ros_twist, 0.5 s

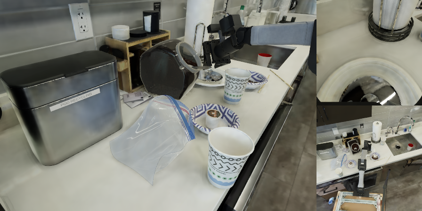R 640 -27 61, 82 -11 -56, -13 -99 0, 57. Camera 1 567 384, 75 -39 -53, -46 -89 1

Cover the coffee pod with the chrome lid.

twist: {linear: {x: 0.008, y: -0.001, z: -0.024}, angular: {x: 0.00, y: -0.01, z: 0.00}}
gripper: {position: 0.058}
